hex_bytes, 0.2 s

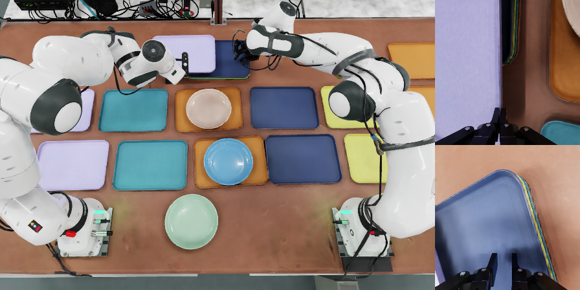R 93 996 818, -42 90 14, 85 44 -29, 22. L -213 961 714, -2 90 43, 2 43 -90, 4. Camera 1043, -1 93 36, 100 1 0

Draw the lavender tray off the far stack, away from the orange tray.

800800800800800800BFE4F07F4800800800800FFB
